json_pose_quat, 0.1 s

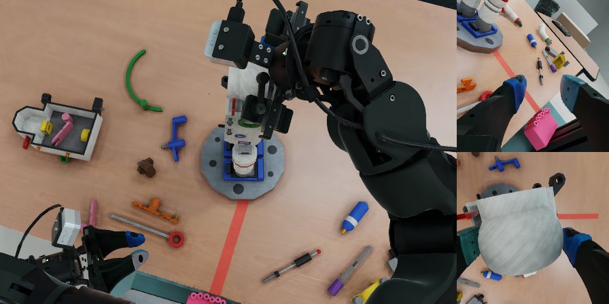R 355 8 324, 20 41 -89, 98 0 22, 69. L 118 125 126, 56 -83 -9, -62 -48 62, 30. Camera 60 -38 912, 30 9 -95, 28 -96 0
{"right": {"position": [0.355, 0.008, 0.324], "rotation": [0.070, -0.671, -0.704, -0.224], "gripper": 0.069}, "left": {"position": [0.118, 0.125, 0.126], "rotation": [0.497, 0.728, -0.113, 0.459], "gripper": 0.030}}

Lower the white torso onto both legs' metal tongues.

{"right": {"position": [0.338, 0.007, 0.316], "rotation": [0.076, -0.649, -0.731, -0.198], "gripper": 0.029}, "left": {"rotation": [0.496, 0.728, -0.113, 0.459]}}
